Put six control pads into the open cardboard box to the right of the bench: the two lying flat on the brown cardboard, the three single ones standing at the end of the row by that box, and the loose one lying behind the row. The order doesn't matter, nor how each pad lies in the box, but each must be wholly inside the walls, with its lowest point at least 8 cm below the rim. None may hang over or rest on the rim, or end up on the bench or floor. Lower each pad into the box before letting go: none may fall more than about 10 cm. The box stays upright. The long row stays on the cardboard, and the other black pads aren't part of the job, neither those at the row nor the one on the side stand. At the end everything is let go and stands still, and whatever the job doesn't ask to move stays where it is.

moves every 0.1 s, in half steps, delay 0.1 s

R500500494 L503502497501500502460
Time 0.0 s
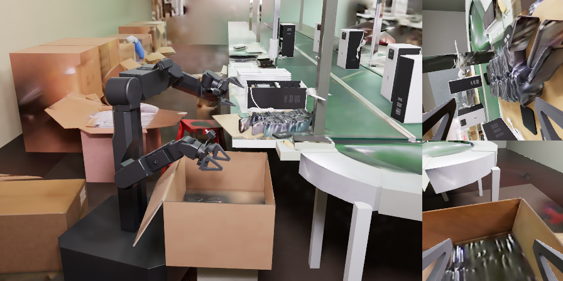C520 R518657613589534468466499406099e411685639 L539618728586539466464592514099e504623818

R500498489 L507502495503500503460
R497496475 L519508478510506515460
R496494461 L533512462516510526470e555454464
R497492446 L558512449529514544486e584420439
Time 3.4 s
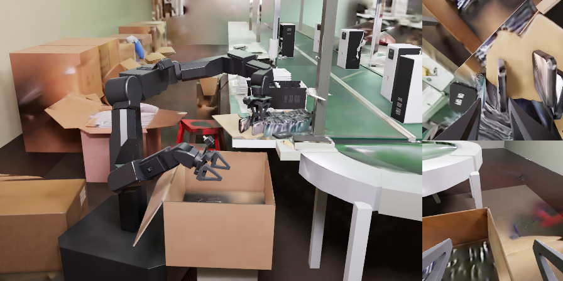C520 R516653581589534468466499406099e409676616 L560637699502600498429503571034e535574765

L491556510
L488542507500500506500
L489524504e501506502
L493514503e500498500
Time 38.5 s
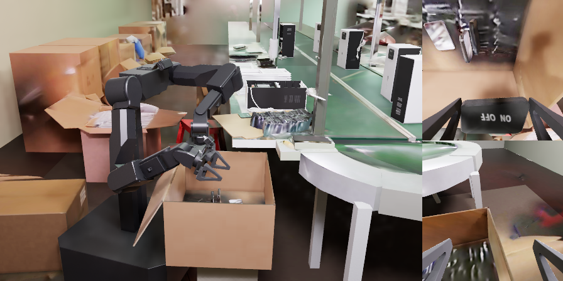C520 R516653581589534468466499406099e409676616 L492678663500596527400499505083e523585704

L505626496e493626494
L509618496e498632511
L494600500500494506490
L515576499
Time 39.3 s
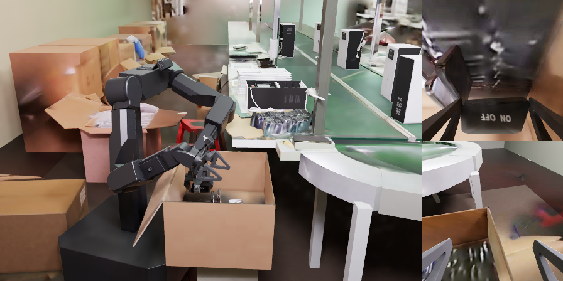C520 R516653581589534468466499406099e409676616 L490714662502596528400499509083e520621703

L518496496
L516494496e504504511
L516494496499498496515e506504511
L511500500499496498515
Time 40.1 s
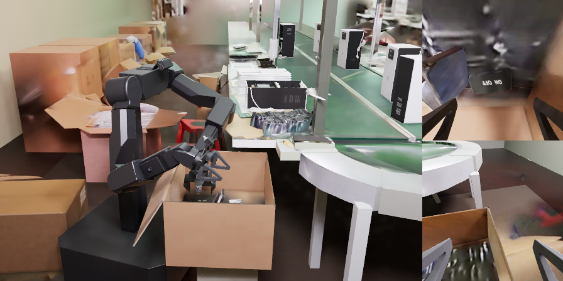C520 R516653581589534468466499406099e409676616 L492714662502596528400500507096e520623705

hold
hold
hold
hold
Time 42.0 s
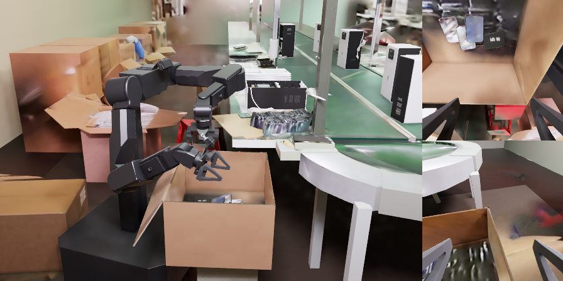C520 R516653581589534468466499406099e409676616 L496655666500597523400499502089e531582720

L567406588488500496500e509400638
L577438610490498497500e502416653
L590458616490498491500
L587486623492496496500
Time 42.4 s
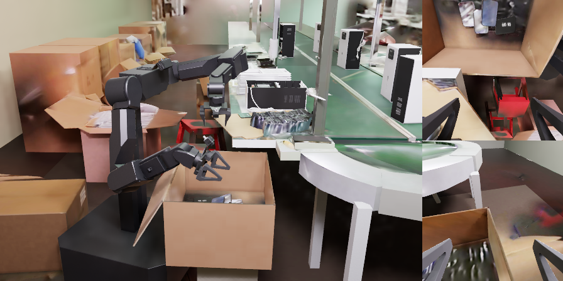C520 R516653581589534468466499406099e409676616 L511638683500599514400500500089e533567748

L584498622493494498500
L583498618491494499500e465484639
L587496617491494499500e454480628
L597490617494490496500
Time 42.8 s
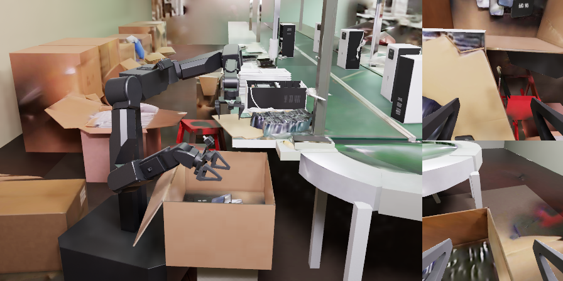C520 R516653581589534468466499406099e409676616 L527639707499600507400499500089e530568779

L602494613492488496500
L598496615493488498500
L601494616493488498500e456500570
L602494613495490498500e463498550
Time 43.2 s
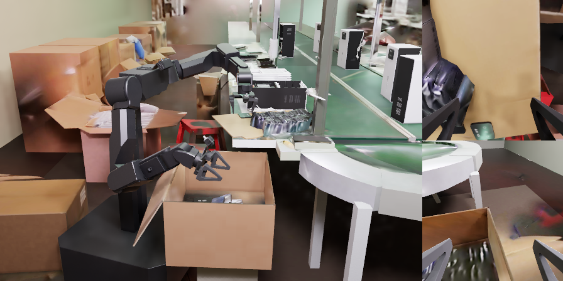C520 R516653581589534468466499406099e409676616 L545639730498600502400498498089e521569799

L605488615499490496500
L595490605499490496500
L589496601499490496500
L571506580499494498500
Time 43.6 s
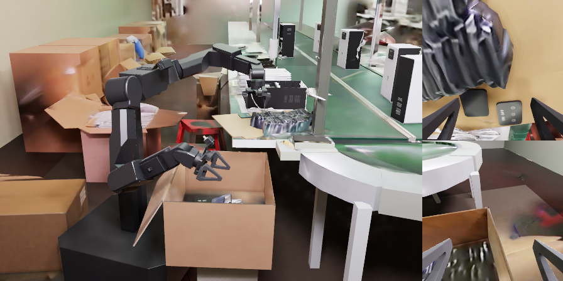C520 R516653581589534468466499406099e409676616 L563638750500600499400500497089e516571806

L558514568502492499500
L533522543
L522522526
L509516507
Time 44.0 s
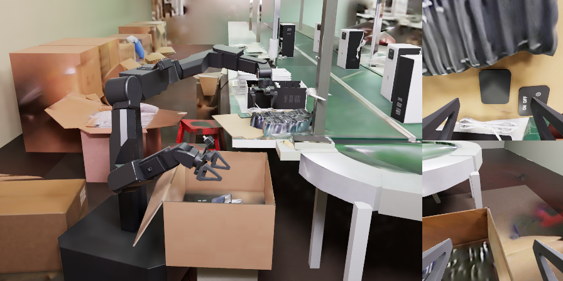C520 R516653581589534468466499406099e409676616 L573640762501600499400501493089e516572807

L502510499
L500504494
L500502494
L500502494
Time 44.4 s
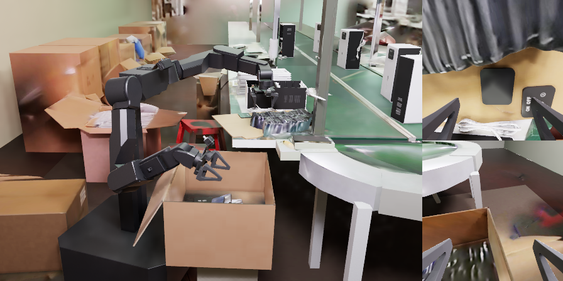C520 R516653581589534468466499406099e409676616 L574642763501600499400500492089e517573807

L500502494
L500502494
hold
L497512497
L495522498
L490546497
L490562495
L486560492
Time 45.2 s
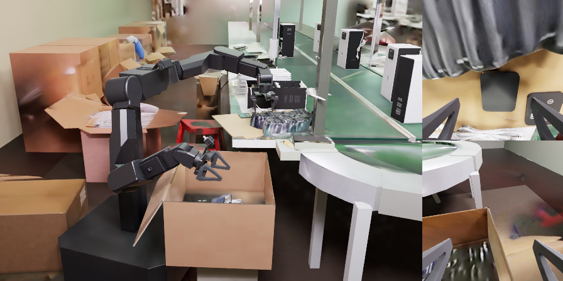C520 R516653581589534468466499406099e409676616 L574648764501600500400501492089e518575806

L490546491
L496522491
L495510491
L497502493
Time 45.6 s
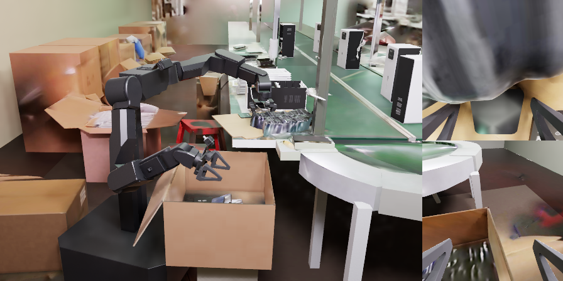C520 R516653581589534468466499406099e409676616 L573657764500600500400500492089e519579806

L496502495
L496502495
L496502495
L496502495
L496502495
L496502495
L496502495
L497502497
L497502497
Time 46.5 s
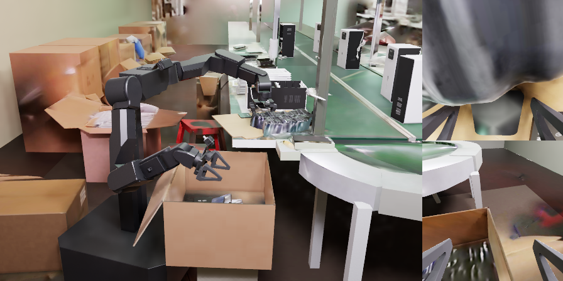C520 R516653581589534468466499406099e409676616 L573657764500600500400500492089e519579806

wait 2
L497502499501502502460
L499500498501502502460
L503496501500500500472
L503494501500500500486
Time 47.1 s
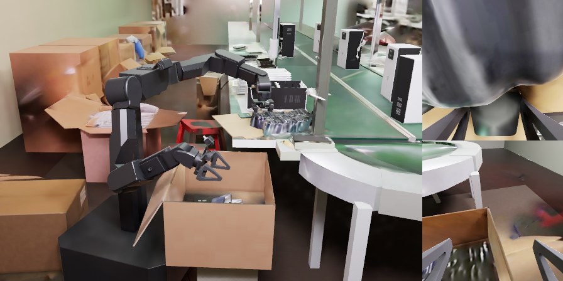C520 R516653581589534468466499406099e409676616 L573657763500600499400500493061e519579806

L503474501500500500486
L505454502502500499486
L505418496
L505382485497498493490
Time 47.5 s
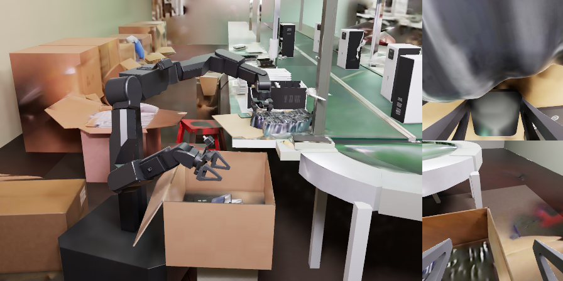C520 R516653581589534468466499406099e409676616 L571654764497600502400497493061e519578806

L477394449496500491490
L445424420498502494490
L412460396502510499490
L409476389503510497490
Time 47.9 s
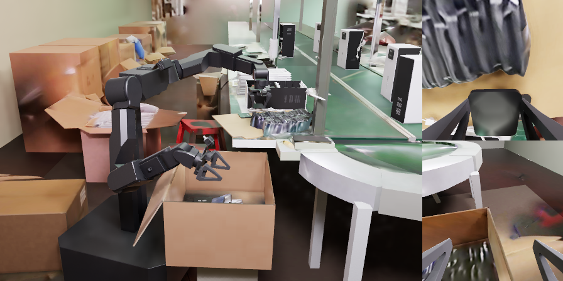C520 R516653581589534468466499406099e409676616 L564638752499600501401499490061e516571806

L404484380506512498490
L405482378507514497490
L406480379506514498490
L409480382507512497490
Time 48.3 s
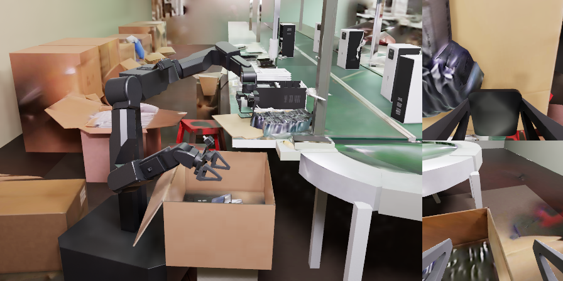C520 R516653581589534468466499406099e409676616 L546639730499600506400499492061e521566797

L410480384507514497490e530444386
L411478382507514495490e524438369
L416478389511512494490
L414486389509510496490
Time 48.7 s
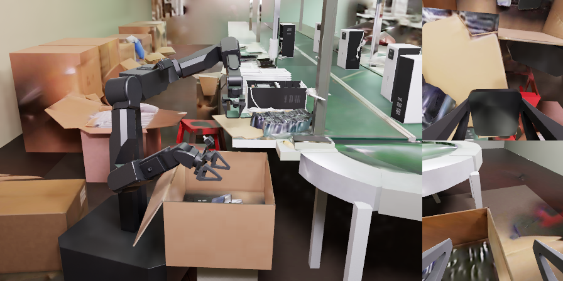C520 R516653581589534468466499406099e409676616 L527638707498599512400499496061e527559774

L416488384507510495490
L413492381507512497490e481460336
L414510385508510499490e472476333
L432524387508506493490
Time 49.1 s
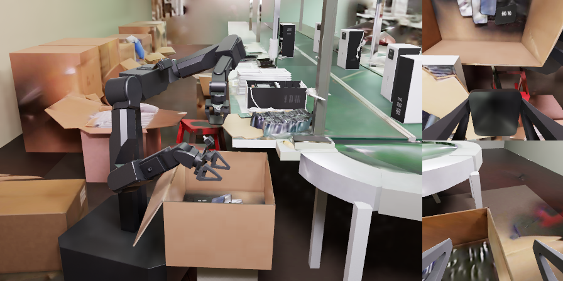C520 R516653581589534468466499406099e409676616 L507639685498598519400498502061e528555743

L445554399507502495490
L446584407506502500490
L460612434507502502490
L481626454507500497490
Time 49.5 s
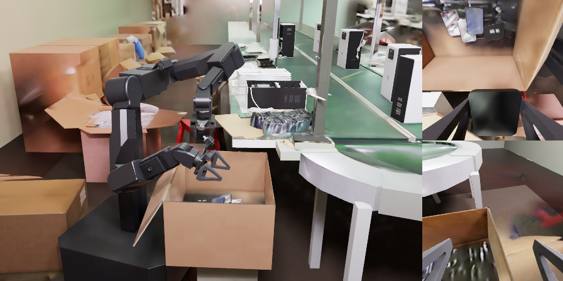C520 R516653581589534468466499406099e409676616 L493653667500597524400499507061e523563715

L502634476507496497490e505620445
L507638485506498498490e508634465
L505642496505494502490
L515636494503496497490
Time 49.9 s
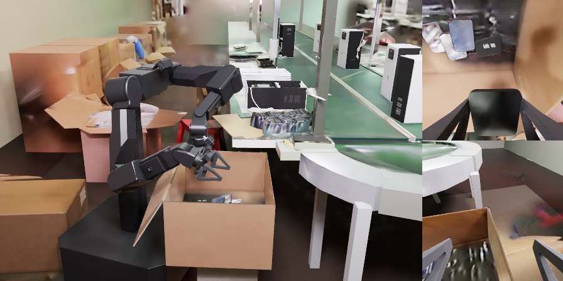C520 R516653581589534468466499406099e409676616 L490680664500596528400498508061e523587703

L517620489502496495490e496624500
L519612493502496495490e497630516
L503596497500490506490
L527574498501490497490
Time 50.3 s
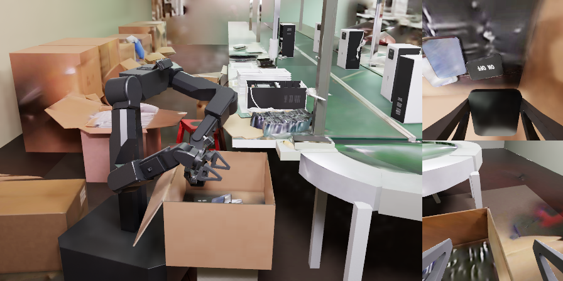C520 R516653581589534468466499406099e409676616 L487705663500596529401497511061e521611701

L544548497501490491490e498552522
L533536498502494493490e501552525
L510522503500490504490
L525506499499492498490
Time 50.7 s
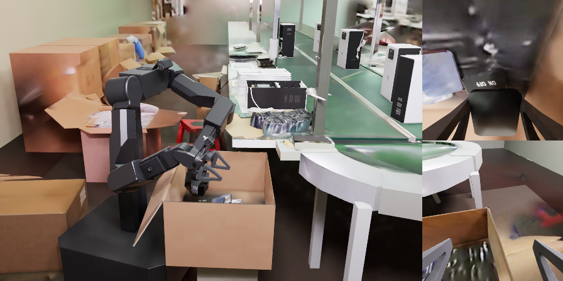C520 R516653581589534468466499406099e409676616 L488715662501596529401498510061e519623703

L533496496500494496490
L533496496500494496490e507502512
L529496498500494496515e507502512
L523498500499494498515
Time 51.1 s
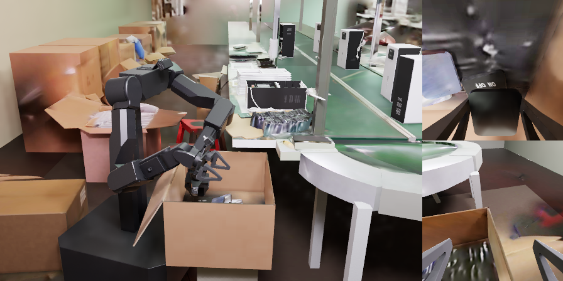C520 R516653581589534468466499406099e409676616 L489716662501596528400498510062e519624704

L525500504501496497512
L525498504501494497500
L523498500500496496500
L516496498
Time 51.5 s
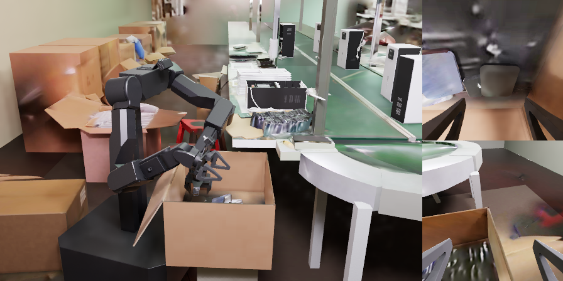C520 R516653581589534468466499406099e409676616 L490716662501596529400499508074e519625705

L507496497
L504498499
L504498499
L504498499
L504498499
L504498499
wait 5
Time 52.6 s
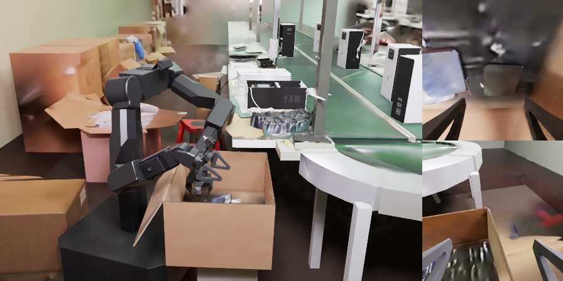C520 R516653581589534468466499406099e409676616 L491716662501596529400499508074e520625705

hold
L500492500500498500515
L502486499498498501515
L500454500498500501508
L497426503
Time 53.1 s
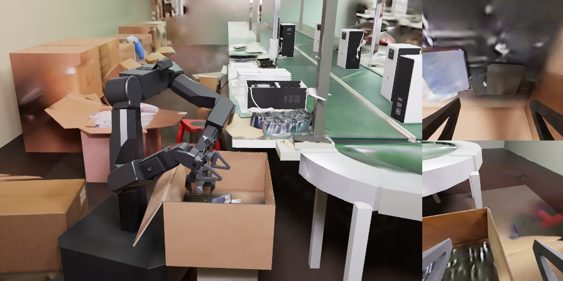C520 R516653581589534468466499406099e409676616 L493714662502596529400500506088e521622706

L489388498497506503500
L487366499497506503500
L485354501494504502500
L485352501492502501500
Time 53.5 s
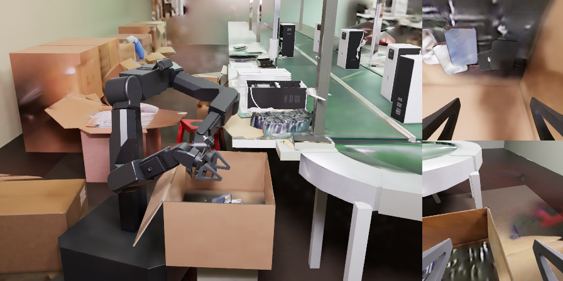C520 R516653581589534468466499406099e409676616 L494691662502596529400501504088e526608708

L486354509491502504500e518386525
L492354514490502502500e514378531
L514358533490500495500
L515368552489498500500
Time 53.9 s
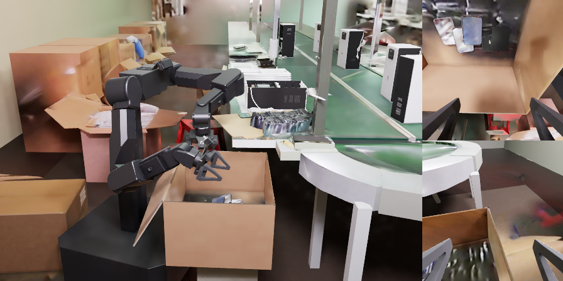C520 R516653581589534468466499406099e409676616 L494661663501597524400501501088e530587716

L528396586490498502500
L540412602489498500500e513410638
L547446625489496500500e506424658
L561464633491496493500
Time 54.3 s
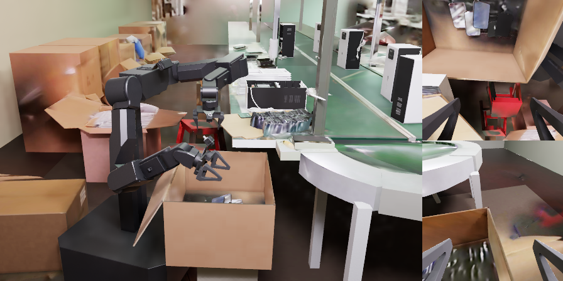C520 R516653581589534468466499406099e409676616 L502640679499599516400499496088e533571739

L554494644494494500500
L553510642494494502500
L553510640494494500500e453490671
L554506638494492500500e435488663
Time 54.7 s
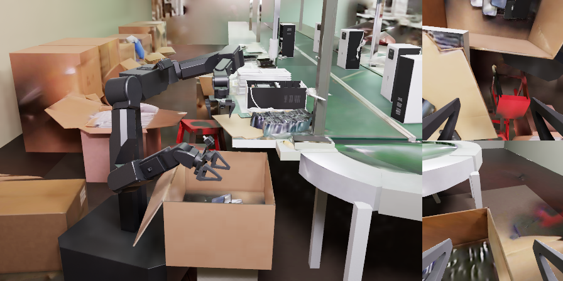C520 R516653581589534468466499406099e409676616 L516637705500600508400500492088e530567775

L557502641496492500500
L558510636494490502500
L564510636494486502500
L571504632494486500500e414524607
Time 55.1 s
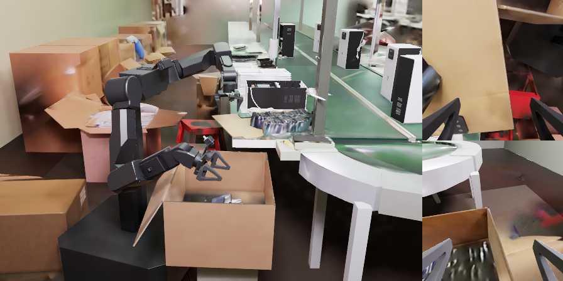C520 R516653581589534468466499406099e409676616 L527637732500600503400500491088e516569806

L571504632496488500500e423524584
L571506632498490501500
L565508621499490503500
L564508613500490500500
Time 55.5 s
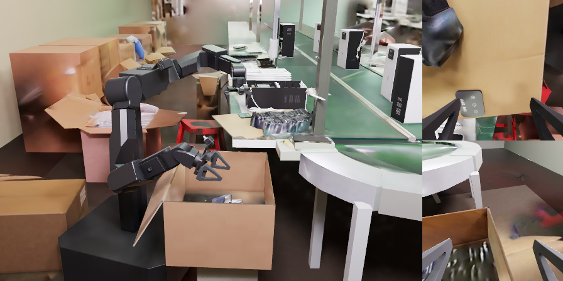C520 R516653581589534468466499406099e409676616 L540637757500600499401500488088e501574823

L551514590500492500500
L540520577503492501500
L522526552
L512532532
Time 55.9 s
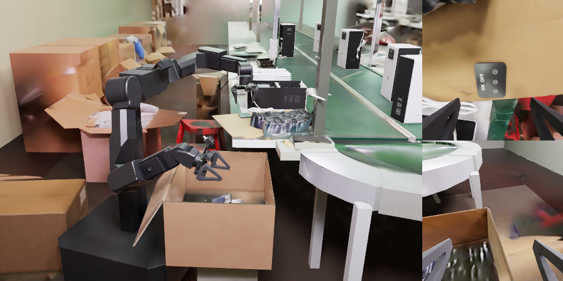C520 R516653581589534468466499406099e409676616 L550638773502600499401502486088e496577827

L500528517
L493528511502498506500
L492522507
L490520508502500506500
